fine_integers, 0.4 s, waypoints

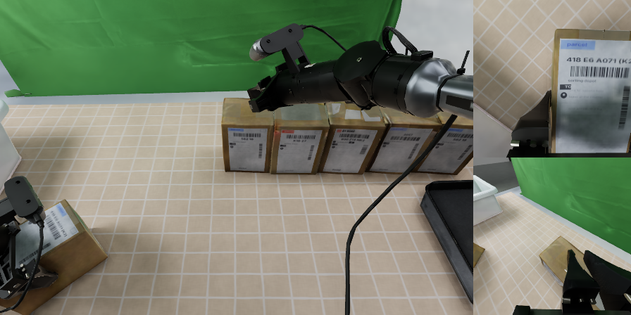R 469 -33 194, 63 55 -54, 66 -75 1, 22. L 210 334 62, 18 -20 -96, -73 -69 1, 89. Camera 14 1 519, 67 2 -75, 0 -100 -2
46922,-3328,19372,-23345,-8887,-12782,2212,21003,33410,6230,27612,-11912,3675,8862

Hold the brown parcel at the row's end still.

46883,-1267,15654,-23590,-9285,-11852,2163,20378,33995,8214,27689,-11928,3625,9975
